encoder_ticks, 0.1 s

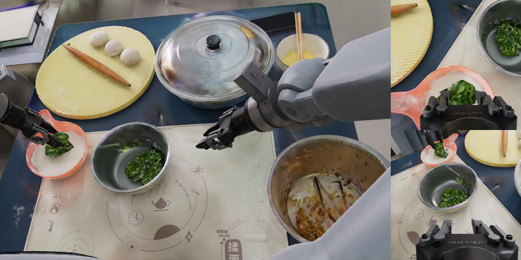R joints -115 -49 44 112 96 3 -23, 420 -111 182, 18 66 -73, 90 -41 -15, 34. L joints 121 46 -41 -93 -89 17 29, 489 279 107, 15 -31 -94, -83 -56 5, 47. Camera -7 -197 856, 55 13 -82, 4 -99 -13
740,1489,2551,3326,3143,2078,1782,34,3422,2575,1577,984,1040,2238,2377,47

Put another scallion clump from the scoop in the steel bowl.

740,1489,2551,3326,3143,2078,1782,35,3370,2552,1565,883,935,2305,2239,44
